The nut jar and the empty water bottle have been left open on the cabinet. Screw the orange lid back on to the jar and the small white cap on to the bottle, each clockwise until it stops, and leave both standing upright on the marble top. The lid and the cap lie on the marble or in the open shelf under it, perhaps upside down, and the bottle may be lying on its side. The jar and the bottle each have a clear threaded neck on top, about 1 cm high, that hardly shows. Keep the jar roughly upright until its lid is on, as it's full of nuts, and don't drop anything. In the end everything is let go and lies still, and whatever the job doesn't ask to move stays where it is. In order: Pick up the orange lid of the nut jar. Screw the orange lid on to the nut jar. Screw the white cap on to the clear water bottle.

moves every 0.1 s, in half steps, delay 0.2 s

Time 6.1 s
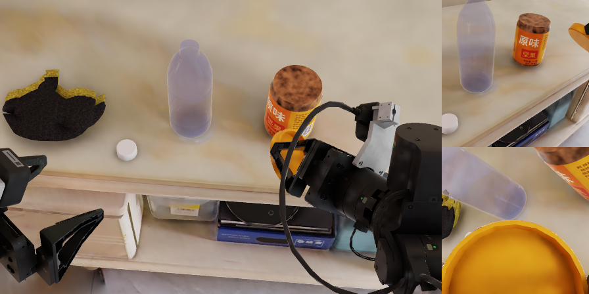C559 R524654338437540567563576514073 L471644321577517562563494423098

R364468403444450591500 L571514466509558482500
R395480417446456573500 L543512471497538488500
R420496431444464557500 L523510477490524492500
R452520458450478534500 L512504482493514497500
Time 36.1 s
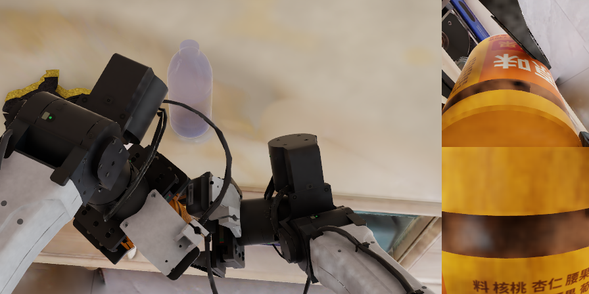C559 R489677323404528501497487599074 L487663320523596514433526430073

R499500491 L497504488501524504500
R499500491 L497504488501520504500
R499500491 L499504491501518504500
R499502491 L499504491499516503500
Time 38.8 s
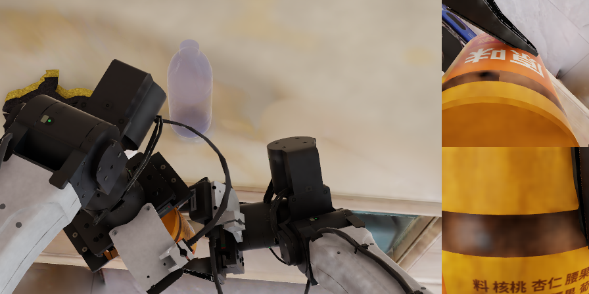C559 R489674319403522493491490599074 L485664317520597511421523443086

R505516521505512489490 L507492510500482493500
R505516521502512489490 L507492510500480493500
R505516521502512489490 L507492510500480493500
R505516521503512491490 L506494505497480492500
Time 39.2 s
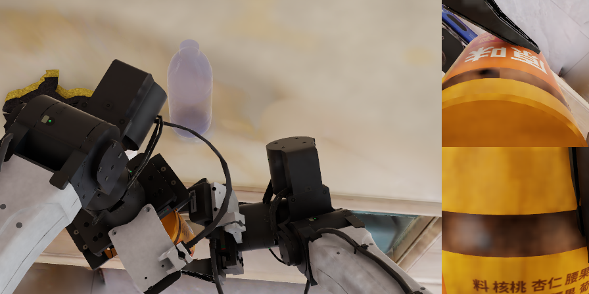C559 R489674318403522493491488599074 L485664317520597511420523444082

R503516519503510491490 L506494505497480492500
R504516517500510490490 L505494504496478493500
R503516515502508492490 L507494503496478493500
R503514512500508493490 L507494503496480493500
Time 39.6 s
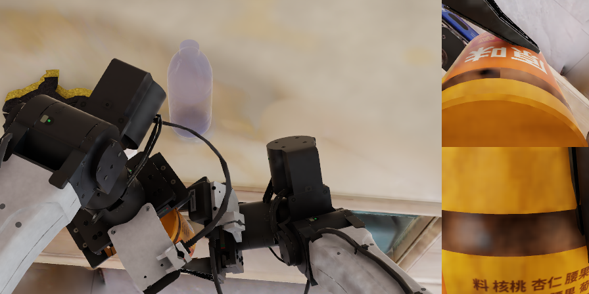C559 R489674319403523495492488599074 L485663318520597512420523444081

R502512511500506493490 L506494501497482495500
R502510506499504496490 L506492501498486494500
R501506504 L504492499499490496500
R500504500 L506490498499496496500
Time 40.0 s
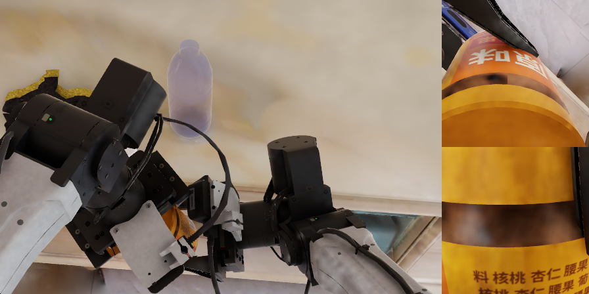C559 R489676321404526498495487599074 L485664318520597511424523439081

L506490498
R498502497 L506490498
R498498494495496503490 L504494499
R498496489495494506490 L503496501
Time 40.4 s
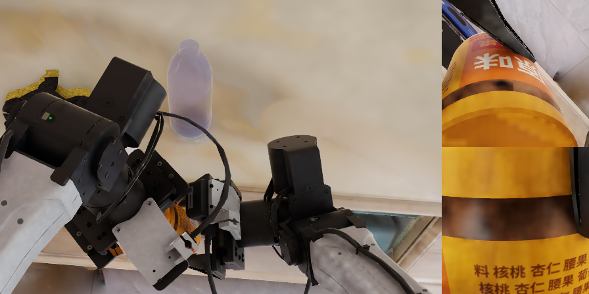C559 R490677322404529501497486599074 L485663318521597511427523436081

R498496489496494505490 L503496501
R498496489496494505490 L503496501
R497498492496494505490
R497498492496496505490
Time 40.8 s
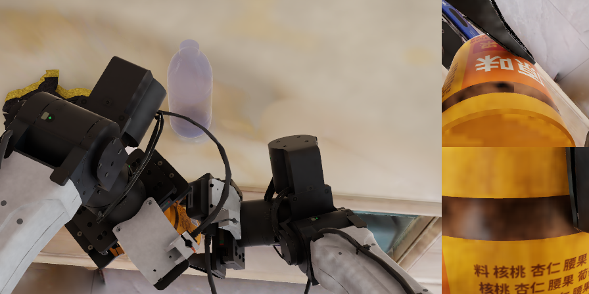C559 R490676322404528501497486599074 L486663318522597511427523436081

R498500494
R497502495
R498504497
R498504497
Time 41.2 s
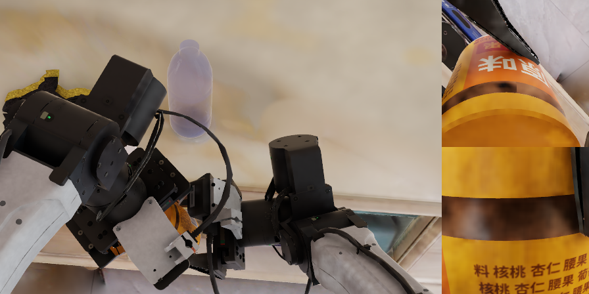C559 R489676322404527499496487599074 L486663318522597511426524437081

R499504496
R501506497
R501506497
R501506497
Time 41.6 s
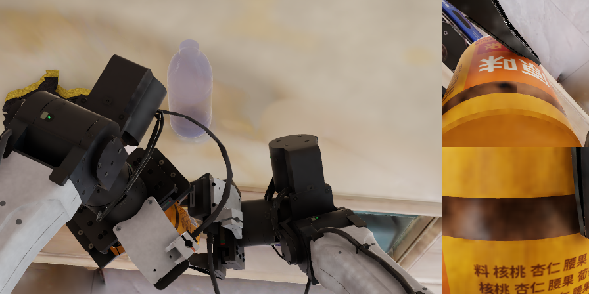C559 R489675322403526499495487599074 L486663318522597511426524437081

R501506497
R501506497 L493480497
R501506497 L488458496
R501506497 L483440497
R501506497 L481440501
R501506497 L482460505
R501504497 L484474508
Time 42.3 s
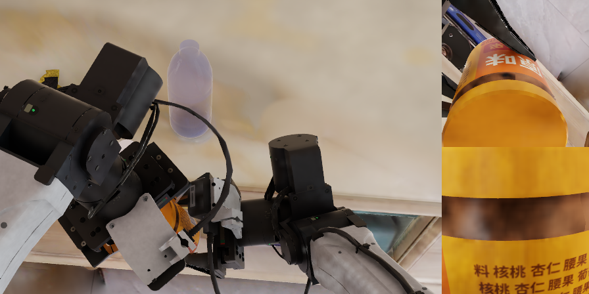C559 R489675322403526499495487599074 L485653316523597511425525439081

R501504497 L473490506499478498500
L461496507500462493500
L441498502500430483500
L424494488499406474500
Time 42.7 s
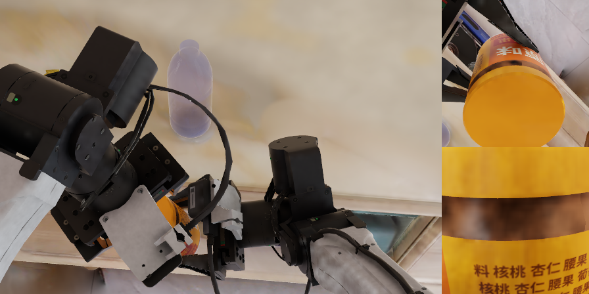C559 R489676321403526499495487599074 L485650316524596514428527437081

R508480502 L420490482499392470500
R517460500 L420492482496386466500
R539428522507512503490 L422500485494384463500
R556388551521524510490 L421506486491380462500
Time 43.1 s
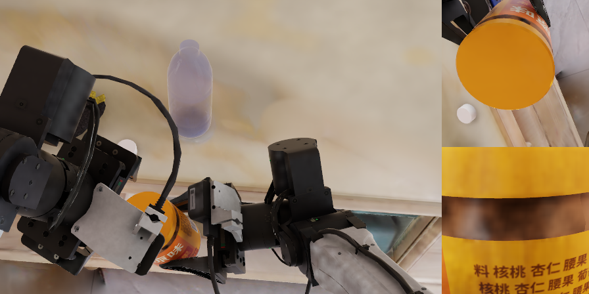C559 R490678319404528496495497600074 L475647315529590531467540415081

R577388585526548514490 L421506486491380462500
R584410602521566517490 L416506487494378463500
R587458600501580519490 L414508491495382467500
R589504599476588521490 L414508491494386470500
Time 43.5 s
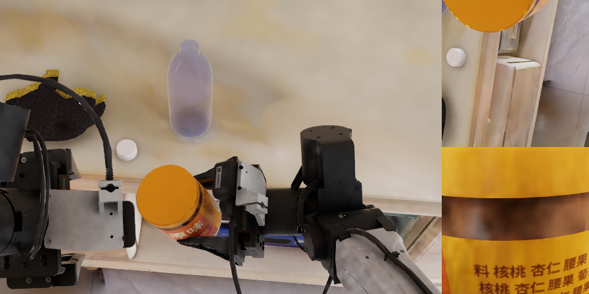C559 R499664330404519518514476596074 L466646313526584547523542412081

R591518610472596524490 L422510495493404476500
R598514622479602526490 L430512497495418482500
R605520634484608526490 L447512500497442488500
R615524637485612527490 L458512499497460495500
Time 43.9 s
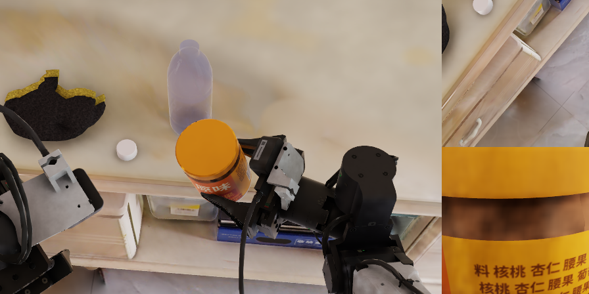C559 R508664342415509552550482585074 L459645311516582555563534430081

R617520633490612524490 L464512500497472499500
R617514626496610522490 L467514501498478504500
R608510613501598519490 L470514501498482504500
R604500603508590516490 L470514501498484504500
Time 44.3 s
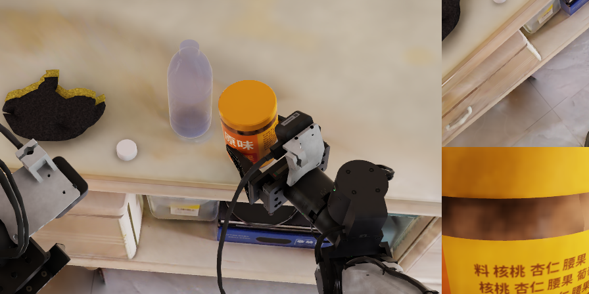C559 R520672359446509584584495554074 L457645311514582556571531437081

R587490581513572513490 L477508501498488504500
R571494558514554510490 L486504500499492503500
R552502537512538507490 L493502500
R541510525507528503490 L496502498
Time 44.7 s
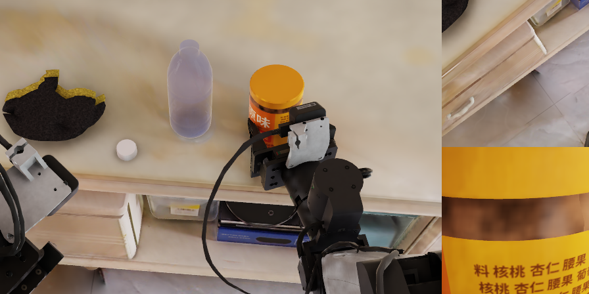C559 R529677370472506596596500528074 L454646311509582556575532441081

R535508520503524501490
R531508517500522500490
R531506517500520500490
R530506516500520500490
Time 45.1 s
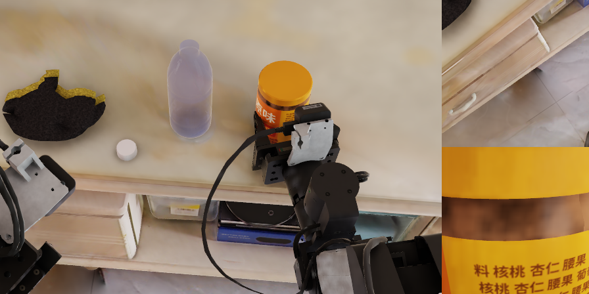C559 R530678371476502597597500524074 L454646311508582556575532442081

R532506515499520498490
R532506515499520498490
R528506513499518498490
R526506509499514498490
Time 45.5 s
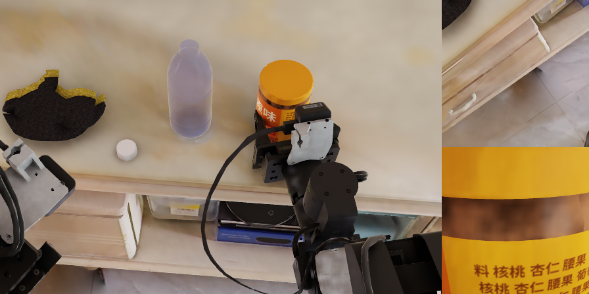C559 R531678372478502597598500522074 L454646311508582556575532442081

R518506505499510498490
R513506501497506499490
R508506502
R504506499
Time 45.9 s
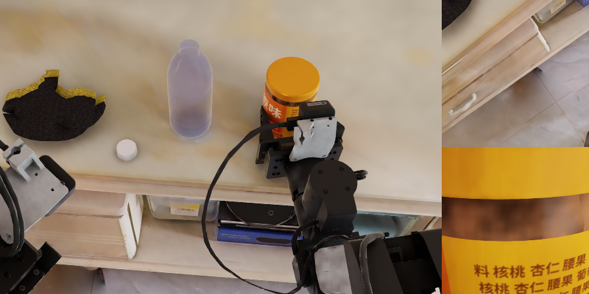C559 R533678373483502599599500517074 L454646311508582556575532442081

R502504499
R499504498
R499504498
R499504498
R499504498
R499504498
R499504498
R499504498
R499504498
R499504498
R499504498500500500525 L508512519496496498500
R499502498500500500525 L515524536491490497500
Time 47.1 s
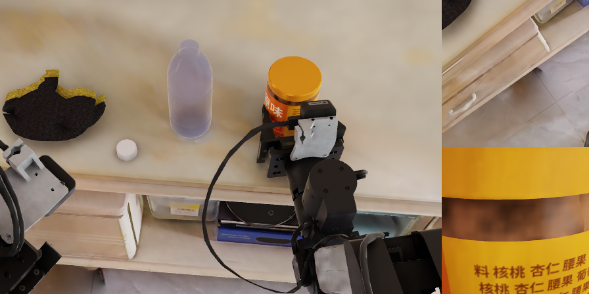C559 R533678373484502599599500516074 L454646311508582556575532442081

R504498473500500500521 L531548566482480491495
R508486448 L542562590475472488495
R512468414 L548564603474466486493
R516458395507500500500 L550552609477462484495
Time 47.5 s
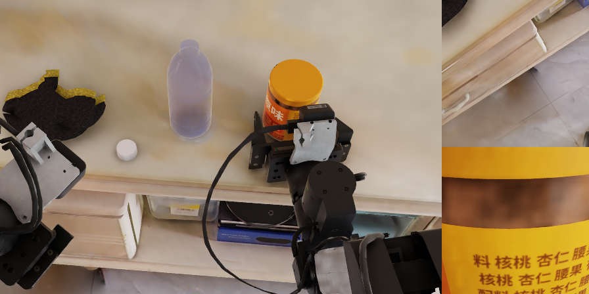C559 R534680370484506599599501516097 L457654319507587548580524445077

R514444411510500500500 L551544611482462484493
R509430436513500501500 L552544612482462484495
R504440466513500501500 L552542605482464484495
R502456482511500502500 L551542596482466484500
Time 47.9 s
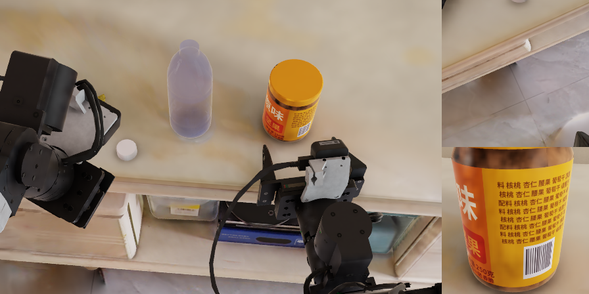C559 R536677355484507598599500516097 L464666337505594535590511458068

R502474492508500502500 L545532573485472486500
R502478492507500500500 L542524558489478488500
R500474493508500502500 L534510532495488489500
R500474493508500502500 L527500518499494491500
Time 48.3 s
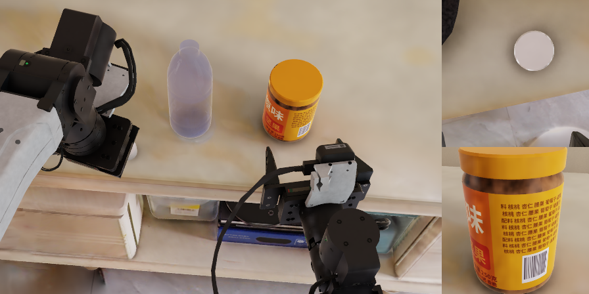C559 R536675354484506599599500516097 L468674350503596526596504473065

R499476496508500502500 L523494509500500493500
R501484497 L521494510
R499490498 L520496508
R499494498 L519498506
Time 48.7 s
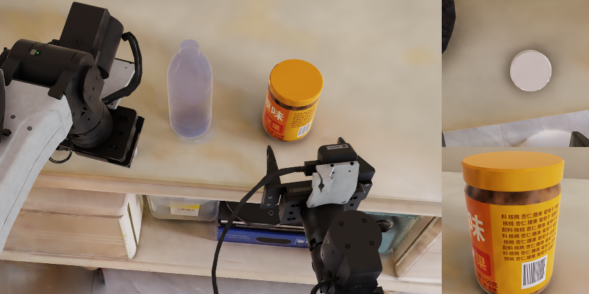C559 R537673353484503599599500516097 L469674351504596526597502476065

R500496500 L517500503
L511500502
L506500501
hold
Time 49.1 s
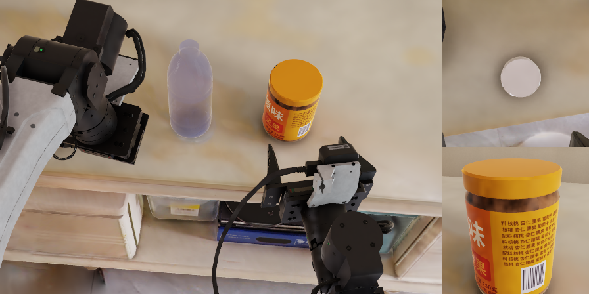C559 R537672353484502599599500516097 L471674352506596526597500475065

hold
hold
L504514507495500503494
L508526512491500504494
L512544521485500506492
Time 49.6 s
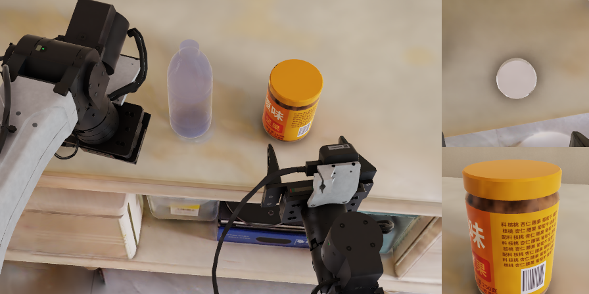C559 R537672353484502599599500516097 L471674352507597525597500475062

L511556524480498506494
L509552523483498507500
L506544520485498506500
L501530516489500505500
